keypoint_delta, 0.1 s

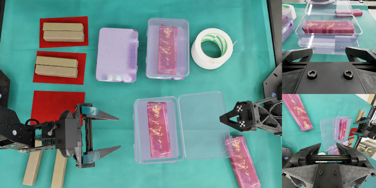R 232 543 53, -54 84 -5, -84 -54 -4, 63. L -49 608 27, 94 34 8, 9 -1 -100, 64. Camera 680, 3 98 21, 100 -3 0

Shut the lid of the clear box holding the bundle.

R493538498495500501491491497 L500500500500500496499500505
